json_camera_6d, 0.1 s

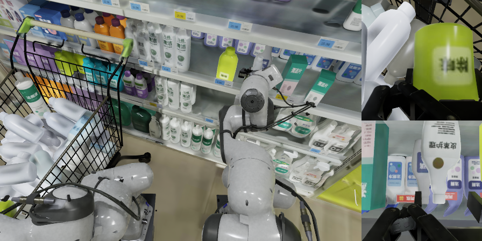R 324 -204 962, 33 -44 84, -93 -28 22, 65. L -616 311 752, 38 47 80, 21 80 -57, 80. Camera 1141, 0 -60 -80
{"right": {"position": [0.324, -0.204, 0.962], "rotation": [-0.134, 0.856, 0.499, -0.934, -0.277, 0.224], "gripper": 0.065}, "left": {"position": [-0.616, 0.311, 0.752], "rotation": [0.902, -0.380, -0.204, 0.207, 0.796, -0.569], "gripper": 0.080}}

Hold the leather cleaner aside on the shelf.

{"right": {"position": [0.327, -0.214, 0.975], "rotation": [-0.136, 0.843, 0.521, -0.931, -0.288, 0.223], "gripper": 0.066}, "left": {"position": [-0.621, 0.322, 0.757], "rotation": [0.901, -0.370, -0.227, 0.180, 0.794, -0.581], "gripper": 0.041}}
